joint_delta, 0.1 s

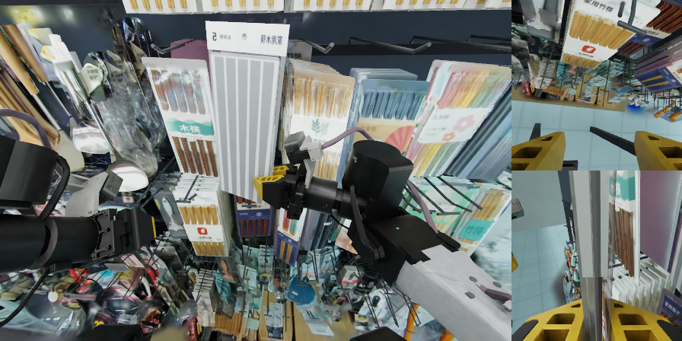R joints 17 48 39 6 -51 0, 227 -26 1121, 38 92 -4, 92 -38 -5, 9. L joints 1 38 68 -83 15 -17, 138 190 1068, 59 -24 -77, 11 -92 37, 46. Camera -62 -26 1365, 79 3 -61, 2 -100 -1

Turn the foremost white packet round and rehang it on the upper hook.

R518480494487518512491 L500500500500500500499
